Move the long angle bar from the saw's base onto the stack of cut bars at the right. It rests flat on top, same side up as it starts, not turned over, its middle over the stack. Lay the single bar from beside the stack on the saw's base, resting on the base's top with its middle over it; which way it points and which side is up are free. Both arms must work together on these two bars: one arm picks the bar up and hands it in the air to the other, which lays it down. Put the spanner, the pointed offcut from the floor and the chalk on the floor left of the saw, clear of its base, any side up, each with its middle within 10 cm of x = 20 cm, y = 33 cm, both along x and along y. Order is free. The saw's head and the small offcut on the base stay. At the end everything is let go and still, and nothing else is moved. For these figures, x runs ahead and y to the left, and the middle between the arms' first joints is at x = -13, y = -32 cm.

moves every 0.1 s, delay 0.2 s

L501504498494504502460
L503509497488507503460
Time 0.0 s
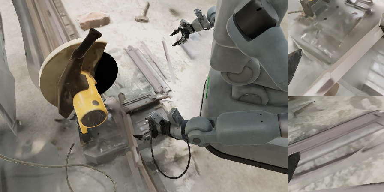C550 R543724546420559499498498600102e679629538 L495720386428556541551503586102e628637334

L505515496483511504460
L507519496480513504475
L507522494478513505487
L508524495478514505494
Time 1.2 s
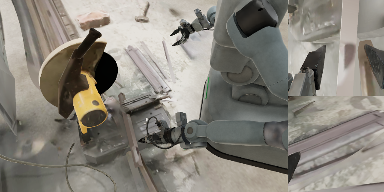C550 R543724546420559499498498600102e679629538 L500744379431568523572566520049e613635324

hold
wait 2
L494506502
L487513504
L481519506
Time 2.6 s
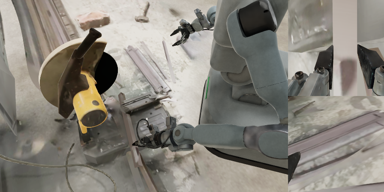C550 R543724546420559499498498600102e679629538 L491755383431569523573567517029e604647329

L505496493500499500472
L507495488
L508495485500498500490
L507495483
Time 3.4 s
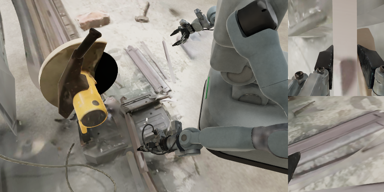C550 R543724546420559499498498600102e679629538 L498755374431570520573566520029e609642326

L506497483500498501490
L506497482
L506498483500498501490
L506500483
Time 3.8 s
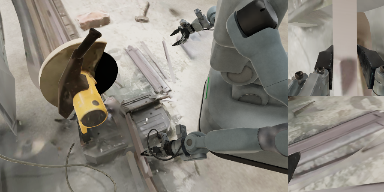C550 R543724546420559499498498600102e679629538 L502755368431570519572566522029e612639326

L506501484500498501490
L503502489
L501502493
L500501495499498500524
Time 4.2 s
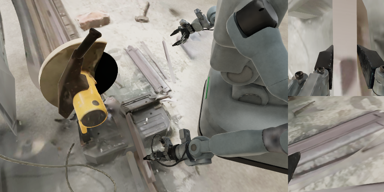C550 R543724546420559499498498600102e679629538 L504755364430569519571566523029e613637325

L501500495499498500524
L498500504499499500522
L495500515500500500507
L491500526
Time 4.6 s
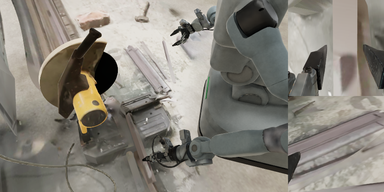C550 R543724546420559499498498600102e679629538 L504755363430569516571567523051e613638326

L490500530
L490499532
L490499531
L490499531
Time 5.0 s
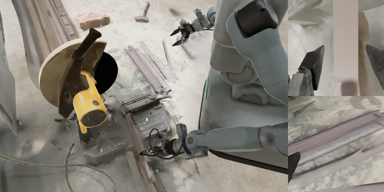C550 R543724546420559499498498600102e679629538 L501756372430569516571567523052e612642328

L490499531
L494499520
L498499509
hold
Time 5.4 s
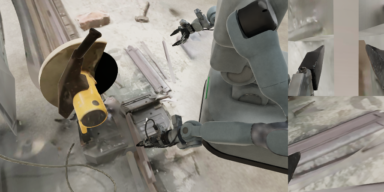C550 R543724546420559499498498600102e679629538 L497755383429569517571567523052e611647331

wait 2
L501500505
L502499508500501500500
L501500507500501500460
L500501502500500500460
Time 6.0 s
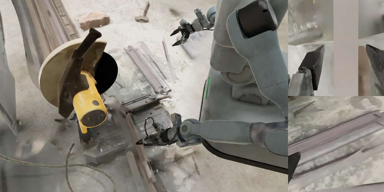C550 R543724546420559499498498600102e679629538 L497755385430569517571567523052e610648332

L499501500500500500460
L500501500500500500472
L500501500500500500472
L500500499500500500472
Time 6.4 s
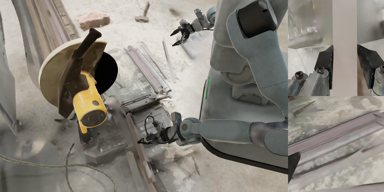C550 R543724546420559499498498600102e679629538 L497755386429569517571567523029e610648332

L500494499
L500488499
L499477499
L494467501
L491465503
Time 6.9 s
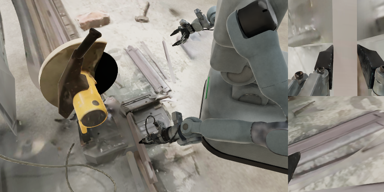C550 R543724546420559499498498600102e679629538 L499754385431570517572565522029e611647331

L491470504501501503490
L493481503
L493488502
L493492502
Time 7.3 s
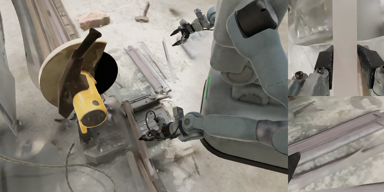C550 R543724546420559499498498600102e679629538 L499746385431570517572565522029e612642328

L493492502
L493492502
L493492502
L493492502
L493492502
L494493501
L496496501
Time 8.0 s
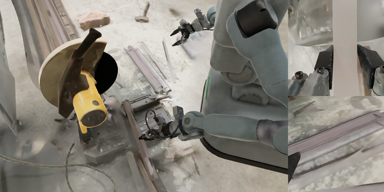C550 R543724546420559499498498600102e679629538 L498744385431570517572566522029e612641327

L498498501
L499498501
L499498500
L498499500
L498499500
L498499500
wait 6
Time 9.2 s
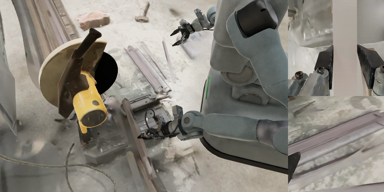C550 R543724546420559499498498600102e679629538 L497743385430569518571567522029e610641326

L501497511500506500490
L501495522500512501490
L503493535500518501490
L504493541499521501490
L504492544499523502490
L504492546499524502490
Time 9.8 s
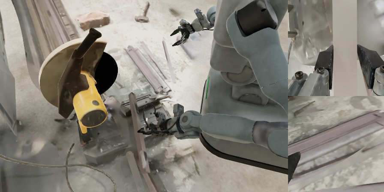C550 R543724546420559499498498600102e679629538 L497741396434568532573568505029e604639323

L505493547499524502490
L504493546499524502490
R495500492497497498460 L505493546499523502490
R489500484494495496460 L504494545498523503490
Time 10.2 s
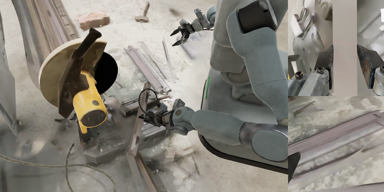C550 R543724546420559499498498600102e678629539 L499738413445567550569570482029e594639320

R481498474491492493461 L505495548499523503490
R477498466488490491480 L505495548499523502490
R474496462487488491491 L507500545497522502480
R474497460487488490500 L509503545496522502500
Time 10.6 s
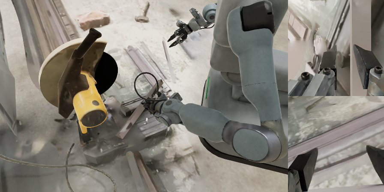C550 R538725536427567483489513599056e672631546 L500733435464565567553574458002e581645323

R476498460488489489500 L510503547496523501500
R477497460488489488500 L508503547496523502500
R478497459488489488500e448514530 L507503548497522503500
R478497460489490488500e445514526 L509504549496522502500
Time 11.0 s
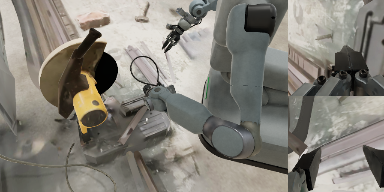C550 R530724519444572459478534591054e656637558 L504731455485566573531574440000e569654332

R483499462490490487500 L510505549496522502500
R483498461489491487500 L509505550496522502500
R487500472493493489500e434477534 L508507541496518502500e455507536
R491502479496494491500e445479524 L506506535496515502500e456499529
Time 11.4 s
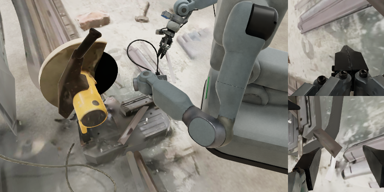C550 R523723501464571440475555580054e635639568 L508730475506568573507573432000e555663346

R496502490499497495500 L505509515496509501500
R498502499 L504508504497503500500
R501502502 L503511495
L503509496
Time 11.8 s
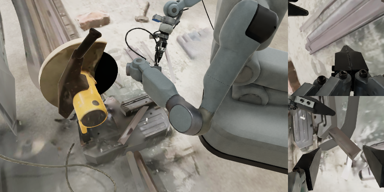C550 R521723496472571436476560576054e619634575 L509730485514570570495571430000e543664355

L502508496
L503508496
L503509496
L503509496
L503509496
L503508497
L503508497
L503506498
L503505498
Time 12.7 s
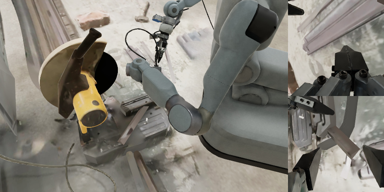C550 R521723496472571436476560577054e619634576 L509731485514571570495571429000e543664355

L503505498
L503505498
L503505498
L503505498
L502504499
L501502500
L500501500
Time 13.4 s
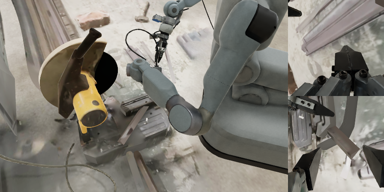C550 R521723496472571436476560577054e619634576 L509732484514571569496570429000e544664354

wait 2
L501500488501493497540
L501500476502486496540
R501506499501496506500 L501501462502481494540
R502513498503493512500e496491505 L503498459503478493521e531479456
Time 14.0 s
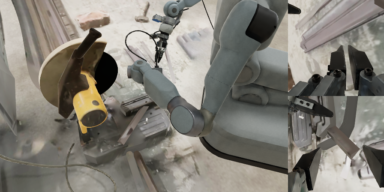C550 R521723496472571436476560577054e619633576 L508732479509570571505571429027e548662349

R507521496505490516500e496493504 L502499454502475493509e533474456
R509525495507487518500 L504500454502475493500
R509526492509485518500 L504499456503475493500
R510527489511485517500 L502500455503475493500
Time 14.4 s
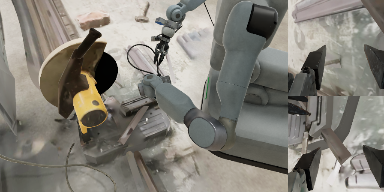C550 R521730496464569437452544576054e619632576 L508732462490567573536571440048e560654334

R511524486512484515500 L502501457503475493500
R512523486513483512500 L501502459502476494500
R511519485514481509500 L502502466502480495500
R509515483515481506500 L501501472502484496500
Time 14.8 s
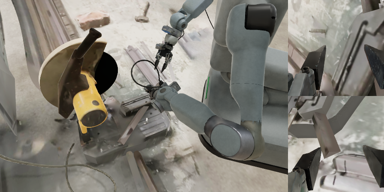C550 R524739493462572441430520569054e618635575 L507732446472566570559569458048e570645324

R507509483513484503500 L501500484501491498500
R506505484510486501500 L501500495e507499499
R503502490505492501500 Le504502501
R501499494501497501500
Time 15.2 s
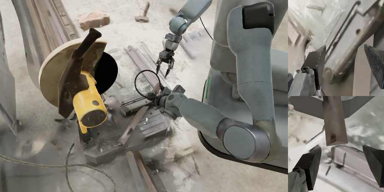C550 R528746488472581449413501550054e613638574 L507733437463567565569567471048e576640320

R501500498
R500499498
hold
hold
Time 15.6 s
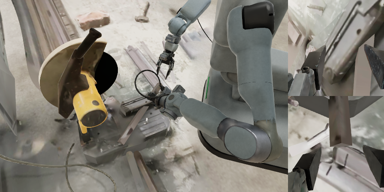C550 R528746487472582450412500548054e610640573 L507733437462566565569567471048e577640320

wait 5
R497507493
R493515488
R491523485
R490528485
R492525487
R494520491
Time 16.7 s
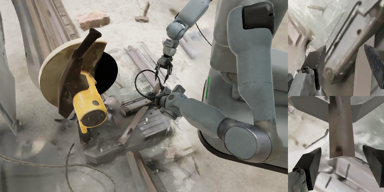C550 R525752481472581449412499547054e607645570 L507733437462566565569567471048e577640320

R497512497501500499460
R499506499500500499460
R500502502500500500460
R500501501500500500463
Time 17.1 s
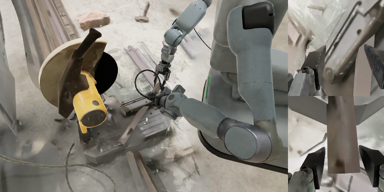C550 R523758478473582449412500547037e604650566 L507733437462566565569567471048e577640320

R501499505501500500463
R502497509501500500463
R503496515
R503495519500499500490
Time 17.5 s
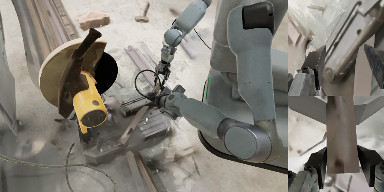C550 R523757479473582450412500547038e604649567 L507733437462566565569567471048e577640320

R503496521
R502497521
R502498522500499501490
R501497523
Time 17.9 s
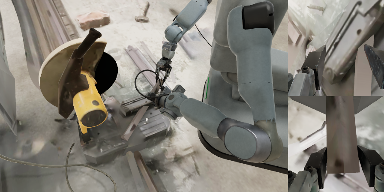C550 R525757485474582449411500546038e606646569 L507733437462566565569567471048e577640320

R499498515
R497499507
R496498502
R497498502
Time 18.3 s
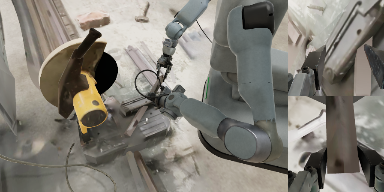C550 R527756491475582449410500544038e608642572 L507733437462566565569567471048e577641320

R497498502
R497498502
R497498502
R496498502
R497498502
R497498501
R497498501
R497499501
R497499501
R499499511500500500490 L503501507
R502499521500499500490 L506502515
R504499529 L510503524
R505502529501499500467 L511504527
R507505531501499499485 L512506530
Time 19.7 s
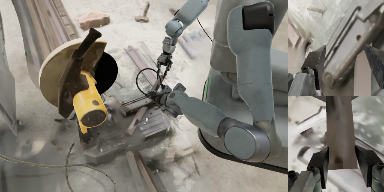C550 R527755495475581448410500543024e609640573 L509734441462566564568567471048e578643322

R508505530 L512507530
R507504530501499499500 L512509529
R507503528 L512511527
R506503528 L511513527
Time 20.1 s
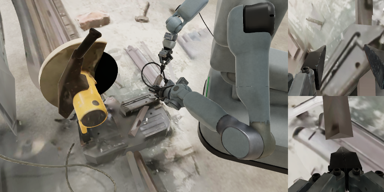C550 R530755507476581447409500541000e611636575 L514736454462566565568567471048e581653330

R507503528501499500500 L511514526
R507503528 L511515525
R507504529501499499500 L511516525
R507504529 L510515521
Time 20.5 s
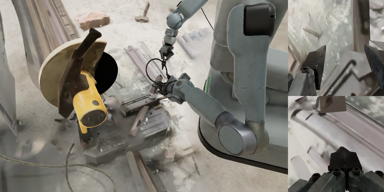C550 R532756517476581447408499540000e613633577 L518741465462566565568567472048e582661337

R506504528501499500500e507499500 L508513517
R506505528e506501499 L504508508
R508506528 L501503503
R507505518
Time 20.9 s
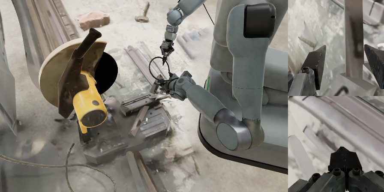C550 R534756527477581447407499538000e614631577 L522745472463566565569567471048e583666343

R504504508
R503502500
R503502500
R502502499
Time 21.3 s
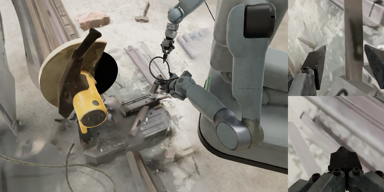C550 R535757532477582447408499538000e617630578 L521745472462566565569567471048e583667344

R502502499
R503502500
R503502500
R502502499
R502502500
R503502500
R502502500
R502502499
R503497485503499507540
R504492471506498514540
R511487452507498520540
R513485443508498524526
R516486436508498524513
R514487435509499525506
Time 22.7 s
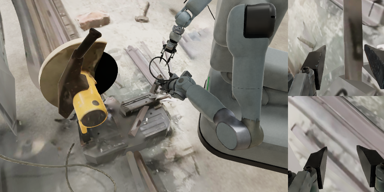C550 R533752519453578458413466535046e622628578 L521745472462566565569567471048e583667344

R512491442507500521500
R513495448505500517500
R508500473503500508500e510520488
R509504488e508508494
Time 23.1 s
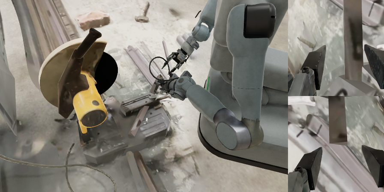C550 R534746499429562467430434528051e627633575 L521745472462566565569567471048e583667344

R502502502
R502501500
R502502500
R502502500
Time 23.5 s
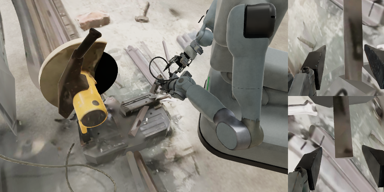C550 R536747496429562467430434528051e629637572 L521745472462566565569567471048e583667344

R502502500
R502502500
R502502500
R502502500
R502501500
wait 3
R493505497500501501500
R485510494
R476514491
R471516492
R475514493
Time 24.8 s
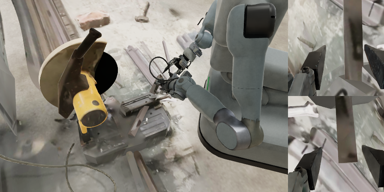C550 R532751493429562467430434529051e627642570 L521745472462566565569567471048e583667344

R481512496
R490507499501500501460
R494502500501500501460
R497500501500501501460
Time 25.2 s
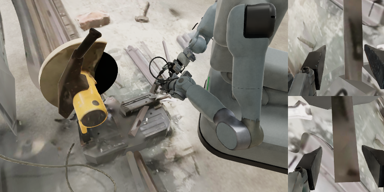C550 R525756491428561468431434528042e624648566 L521745472462566565569567471048e583667344

R498500500500501500472
R499498503500500500472
R500497507500499500472
R501497515
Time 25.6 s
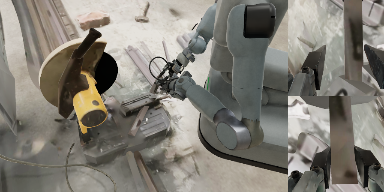C550 R525755491428561468431433528028e624648567 L521745472462566565569567471048e583667344

R500496520
R499496523500499501490
R497496523
R497497523
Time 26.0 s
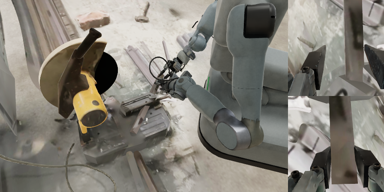C550 R527755497429562466430434527028e624644569 L521745472462566565569567471048e583667344

R497496522501499501490
R497496523
R496496524500499501490
R497497524
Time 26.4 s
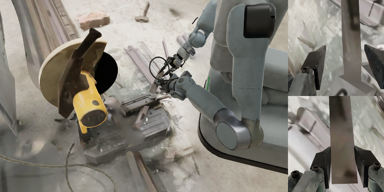C550 R528755504430562465429434526028e625640571 L521745472462566565569567471048e583667344

R496497524501499502490e505493503
R496497523e505494502
R498498524
R499498524500500501490
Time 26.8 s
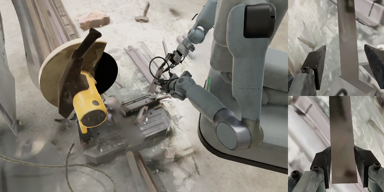C550 R528755511430561464429434524028e626637573 L521745472462566565569567471048e583667344

R499497524500499501490
R498498525
R497498525
R497500525501500501490
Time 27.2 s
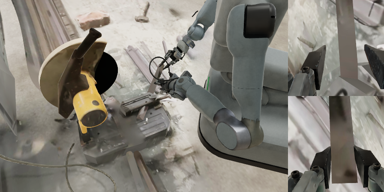C550 R530755520431561462429434524028e627634574 L521745472462566565569567471048e583667344

R497500526
R497500519
R496499512
R496498506
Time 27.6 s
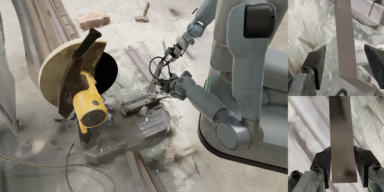C550 R530756526431561462429434523028e627633575 L521745472462566565569567471048e583667344

R496498506
R496498506
R496498506
R496498506
R497498505
R497499503
R498499501
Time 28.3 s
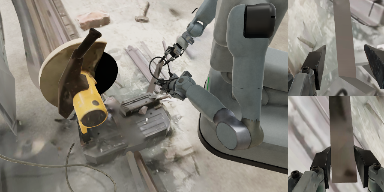C550 R530755528430561462429433523028e627633575 L521745472462566565569567471048e583667344

R498499500
R498499500
R498499500
R498499500
R498499500
R498499500
R498499499
R498499499
R499499499
R499499499 L497507507500497499500
R498499499 L494513514501495499500
R499499499 L491519521501495500500
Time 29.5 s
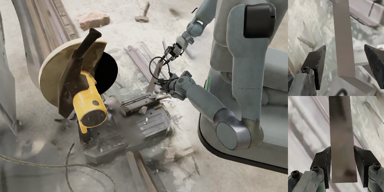C550 R530756528430561463429433523028e627632575 L521746472462566564569567472048e583667345

R499499499 L489524522500495500500
R499499499 L490521519500497500500
R499499499 L491518514
R498499499 L494511506499500500460
